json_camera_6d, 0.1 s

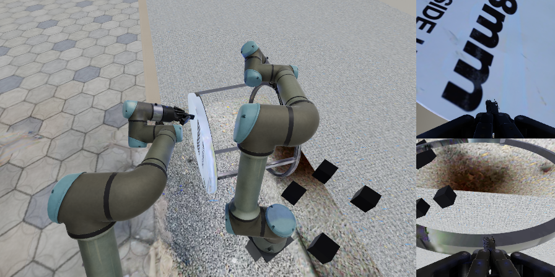R 368 -277 1129, 61 37 70, -28 -72 63, 1. L -82 -108 1037, 79 3 62, -46 -64 62, 1. Camera 1321, 0 -63 -77
{"right": {"position": [0.368, -0.277, 1.129], "rotation": [-0.741, 0.581, 0.337, -0.279, -0.723, 0.632], "gripper": 0.001}, "left": {"position": [-0.082, -0.108, 1.037], "rotation": [-0.412, 0.770, 0.487, -0.462, -0.638, 0.617], "gripper": 0.001}}

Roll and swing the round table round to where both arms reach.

{"right": {"position": [0.369, -0.275, 1.128], "rotation": [-0.740, 0.581, 0.339, -0.279, -0.724, 0.631], "gripper": 0.000}, "left": {"position": [-0.082, -0.108, 1.037], "rotation": [-0.412, 0.770, 0.488, -0.462, -0.638, 0.616], "gripper": 0.000}}
